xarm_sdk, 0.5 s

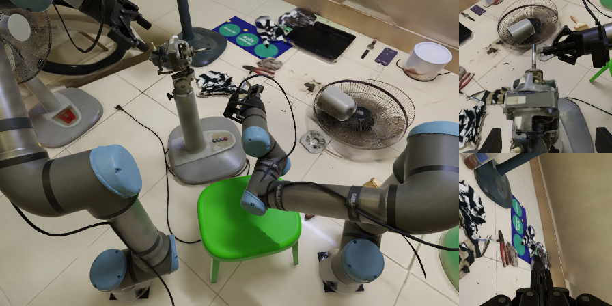R 552 -82 392, 96 -4 -26, 23 -38 90, 6. L 541 222 618, 11 -65 -75, -99 -3 -12, 87. Camera -139 2 1056, 54 0 -84, -3 -100 -2
right.set_servo_cartesian([552.2, -81.8, 392.5, 106.4, -21.0, 81.9])
right.set_gripper_position(57)
left.set_servo_cartesian([540.9, 222.3, 618.4, -171.2, -40.7, -94.0])
left.set_gripper_position(846)

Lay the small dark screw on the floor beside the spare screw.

right.set_servo_cartesian([632.4, -172.8, 294.0, 127.6, -37.4, 59.7])
right.set_gripper_position(0)
left.set_servo_cartesian([529.7, 231.7, 625.8, -167.8, -41.6, -96.3])
left.set_gripper_position(850)
